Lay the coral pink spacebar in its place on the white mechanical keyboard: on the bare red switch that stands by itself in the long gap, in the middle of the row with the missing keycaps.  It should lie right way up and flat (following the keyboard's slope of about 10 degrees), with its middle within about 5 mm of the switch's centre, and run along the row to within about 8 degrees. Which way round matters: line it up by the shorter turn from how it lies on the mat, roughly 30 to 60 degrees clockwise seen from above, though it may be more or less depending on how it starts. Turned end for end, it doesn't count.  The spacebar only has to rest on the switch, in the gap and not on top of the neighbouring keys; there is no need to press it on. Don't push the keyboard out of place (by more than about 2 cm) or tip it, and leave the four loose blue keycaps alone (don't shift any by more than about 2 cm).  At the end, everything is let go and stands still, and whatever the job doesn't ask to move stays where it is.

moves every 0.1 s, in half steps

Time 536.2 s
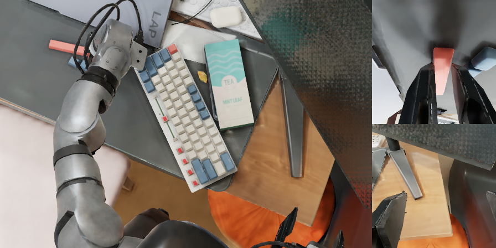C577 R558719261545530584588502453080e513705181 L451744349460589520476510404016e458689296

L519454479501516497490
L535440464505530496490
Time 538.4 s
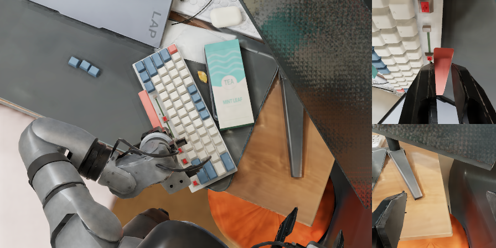C577 R558719261545530584588502453080e513705181 L488735303501588547410521461016e446690290

hold
hold
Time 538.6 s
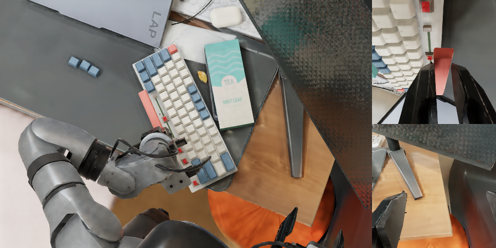C577 R558719261545530584588502453080e513705181 L489735303501588547411522461016e445690290

hold
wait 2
L511502501502498499490
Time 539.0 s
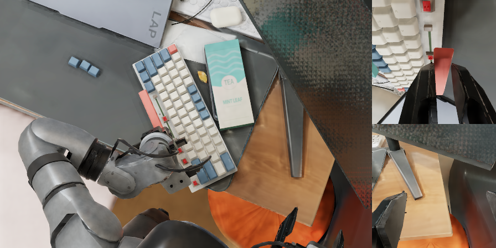C577 R558719261545530584588502453080e513705181 L489734304502588547411523461016e446689291

L520506502504498501490
L518516498505498503490
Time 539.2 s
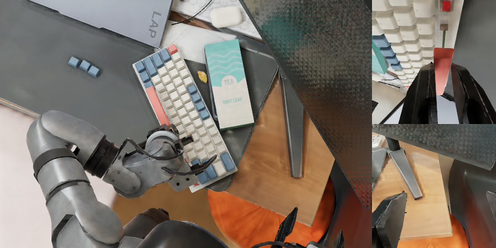C577 R558719261545530584588502453080e513705181 L493733305504587550411526462016e450688293

L503528495502496508490
L496528495501494508490
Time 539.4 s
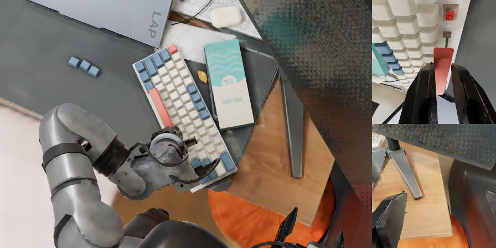C577 R558719261545530584588502453080e513705181 L494735304503586551411526462016e455687295

L495518497502496506490
L496518499
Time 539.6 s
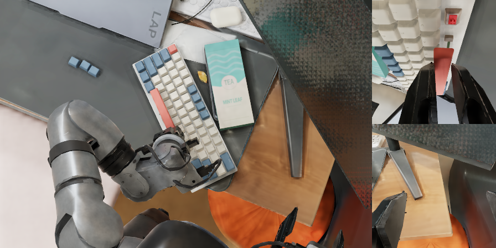C577 R558719261545530584588502453080e513705181 L494736304502586551411526461016e458687296

L494522500
L501518502
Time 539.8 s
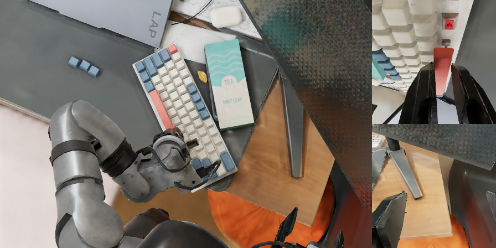C577 R558719261545530584588502453080e513705181 L494738304502586551412525461016e459687296

L498516501
L501514502
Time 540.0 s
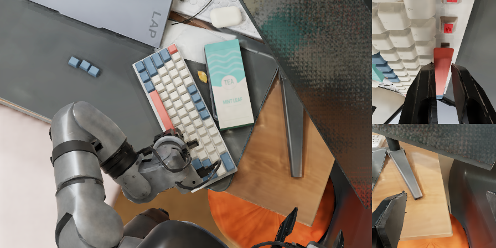C577 R558719261545530584588502453080e513705181 L494739304501586551411525461016e459688296

L499510503
L498506501
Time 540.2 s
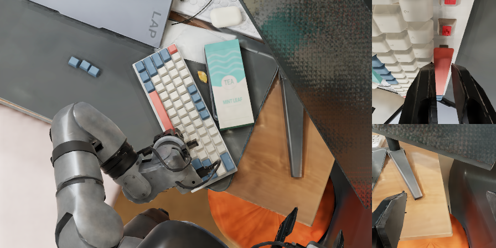C577 R558719261545530584588502453080e513705181 L494739304501586551411525461016e459688296

hold
hold
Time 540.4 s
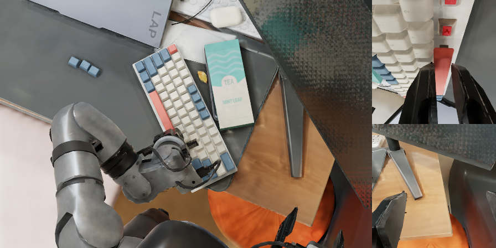C577 R558719261545530584588502453080e513705181 L494739304501586551411525461016e459688296

L500502500499500503514
L500500500499500503505
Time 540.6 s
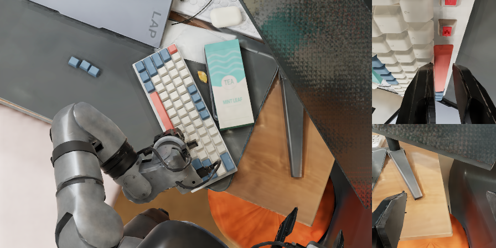C577 R558719261545530584588502453080e513705181 L494740304501586551411524460021e459688296

hold
L503496501
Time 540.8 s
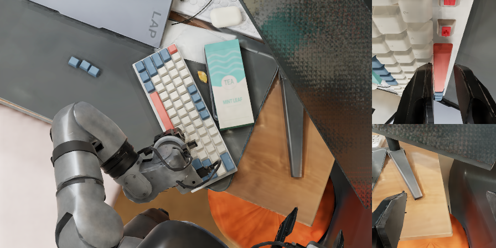C577 R558719261545530584588502453080e513705181 L494740304500586551411524460021e459688296

L497486499500500500505
L497476497500500500505
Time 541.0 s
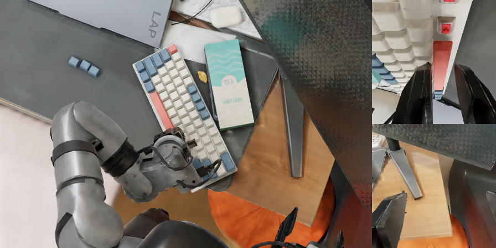C577 R558719261545530584588502453080e513705181 L494738304500586551411523460023e459687296

L496460493499502498517
L491452490500500500515
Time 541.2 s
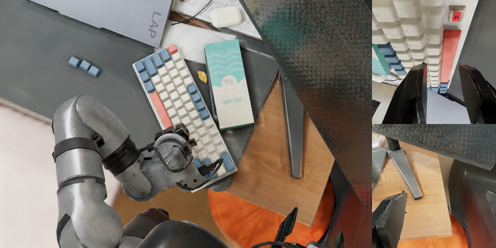C577 R558719261545530584588502453080e513705181 L495733305503585553411527462035e462683298

L481458487497498503517
L469470482494496508510
